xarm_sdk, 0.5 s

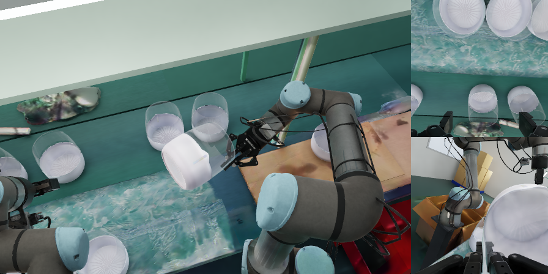R 342 -155 331, -33 90 -29, 80 43 42, 7. L 379 371 432, 47 1 -88, -3 100 0, 88. Camera -124 72 1239, 53 -18 -82, -33 -95 0
right.set_servo_cartesian([342.3, -154.6, 331.3, 124.4, -59.2, 169.7])
right.set_gripper_position(72)
left.set_servo_cartesian([379.5, 371.5, 431.9, 180.0, 28.1, -178.4])
left.set_gripper_position(850)

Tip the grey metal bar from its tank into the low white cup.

right.set_servo_cartesian([271.7, -40.2, 316.5, 128.5, -47.0, 177.4])
right.set_gripper_position(0)
